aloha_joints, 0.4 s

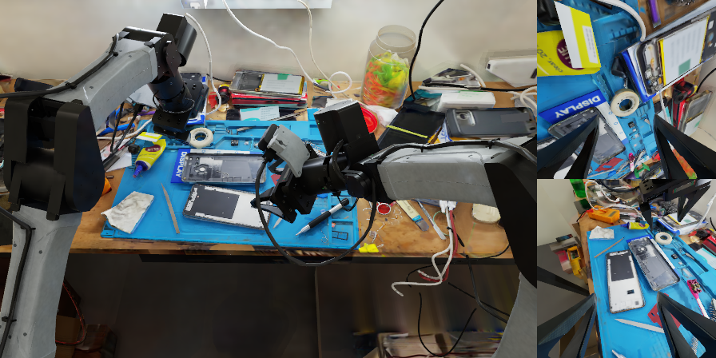R joints 31 104 58 3 -30 -24, 350 -1 94, 29 76 -58, 93 -36 -1, 79. L joints -16 140 128 -60 1 -86, 528 153 66, 30 -11 -95, 89 -32 32, 71. Camera -123 -5 703, 62 0 -78, 0 -100 -1
[-0.281, 2.448, 2.236, -1.040, 0.025, -1.508, 0.73, 0.539, 1.817, 1.020, 0.053, -0.528, -0.416, 0.81]

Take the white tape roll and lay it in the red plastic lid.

[-0.330, 2.364, 2.056, -0.890, -0.132, -1.181, 0.74, 0.539, 1.817, 1.020, 0.053, -0.528, -0.416, 0.81]
